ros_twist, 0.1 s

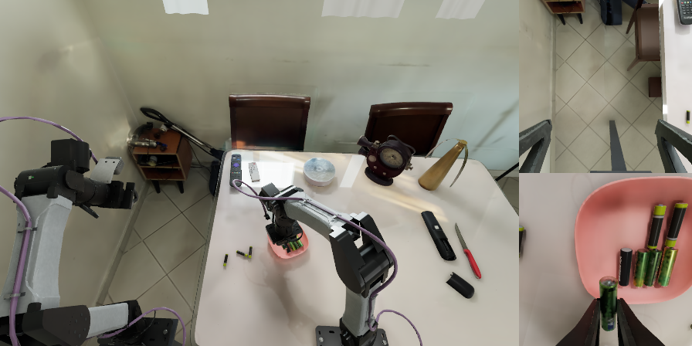R 272 -115 76, -3 -3 -100, 42 -91 2, 14. L 277 356 305, 48 1 -88, -1 -100 -2, 90. Camera -109 -49 885, 64 2 -76, 4 -100 0

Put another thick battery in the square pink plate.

right_twist: {linear: {x: 0.014, y: -0.012, z: -0.023}, angular: {x: -0.03, y: -0.03, z: -0.08}}
right_gripper: {position: 0.008}
left_twist: {linear: {x: 0.000, y: 0.000, z: 0.000}, angular: {x: 0.00, y: 0.00, z: 0.00}}
left_gripper: {position: 0.090}
